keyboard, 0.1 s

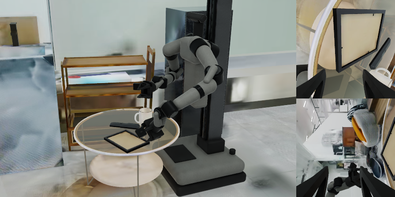R -52 615 1776, -59 0 -81, 0 100 0, 44. L -12 733 1463, -47 74 48, -50 -67 55, 52. Camera 822, 0 34 94, 100 0 0

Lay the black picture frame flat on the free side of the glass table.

R> x1
